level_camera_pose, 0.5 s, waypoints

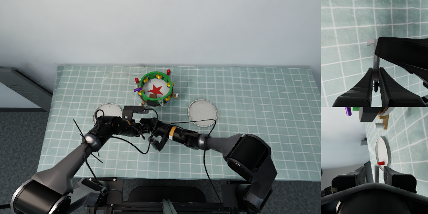R -70 752 239, -87 29 39, 24 96 -16, 33. L -90 747 204, 31 94 16, 95 -28 -16, 9. Camera 851, 0 92 39, 100 0 0
R482688310413529539524596484033 L477687301531594516595472484009

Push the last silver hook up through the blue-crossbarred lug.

R482689310413530540525595483034 L477687301531594516595472484000
